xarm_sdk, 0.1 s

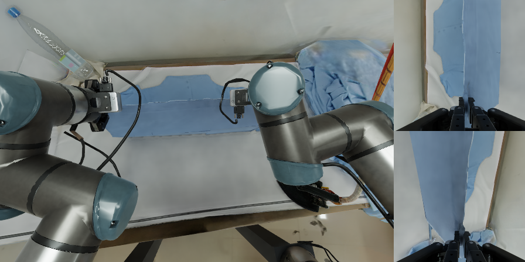R 596 -201 317, 36 -43 -83, 91 -2 41, 9. L 600 281 319, 40 0 -92, -92 1 -40, 9. Camera 367 65 782, 28 -8 -96, -10 -99 5
right.set_servo_cartesian([595.5, -200.9, 316.8, 153.8, 22.4, 78.2])
right.set_gripper_position(88)
left.set_servo_cartesian([600.0, 281.3, 318.9, -156.3, 0.5, -90.6])
left.set_gripper_position(87)

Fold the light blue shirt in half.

right.set_servo_cartesian([616.9, -201.1, 311.3, 153.4, 22.3, 78.1])
right.set_gripper_position(2)
left.set_servo_cartesian([621.0, 279.6, 313.2, -155.5, 0.4, -91.2])
left.set_gripper_position(0)
